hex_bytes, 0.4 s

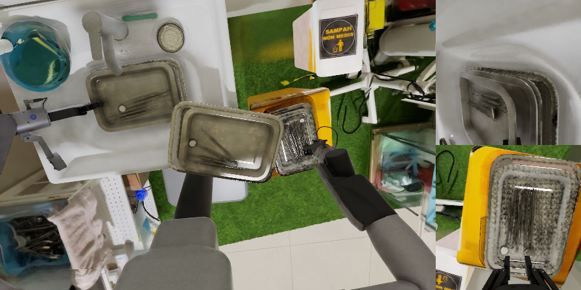R 338 888 -303, 3 100 -8, -92 0 -38, 21. L -369 768 -138, 73 68 12, -67 74 -9, 9. Camera 747, -1 94 -33, 100 1 0

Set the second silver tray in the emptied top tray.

800800800800800800B687FA82E8807F8806800FFF
